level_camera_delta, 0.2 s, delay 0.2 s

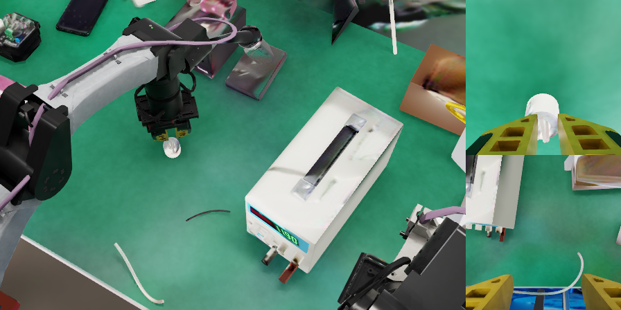R 182 635 171, 24 87 43, 87 0 -49, 52. L -113 908 542, 2 100 -4, 98 -1 22, 15. Camera 947, 0 88 48, 100 0 0

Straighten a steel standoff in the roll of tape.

R500500500500500500499 L497506498499500502499
